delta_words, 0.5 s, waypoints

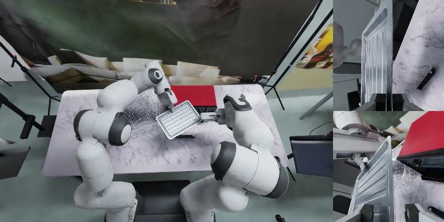R 180 966 515, -90 41 17, 44 82 37, 34. L 28 952 563, 41 60 -69, -31 80 51, 7. Camera 1241, 0 87 50, 100 0 0

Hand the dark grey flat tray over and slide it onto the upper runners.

R left 1 down 2 away 1 tipaway 1 close 1 L right 0 tipaway 0 close 7
